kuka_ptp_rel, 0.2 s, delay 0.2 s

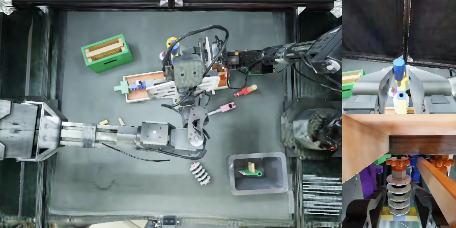R joints -43 32 37 -49 -78 16, 184 -15 92, -12 99 2, -99 -12 0, 40. L joints -3 35 -29 71 100 -99, 174 -12 252, 94 16 -30, 16 -99 -1, 16. Camera -5 -7 717, 7 1 -100, 1 -100 0

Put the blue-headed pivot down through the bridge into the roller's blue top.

R: PTP_REL {A1 0.00, A2 -0.15, A3 0.03, A4 -0.02, A5 0.08, A6 0.09}
R: GRIP(0.0)
L: PTP_REL {A1 0.06, A2 0.38, A3 0.65, A4 0.08, A5 -0.52, A6 -0.67}
L: GRIP(0.0)
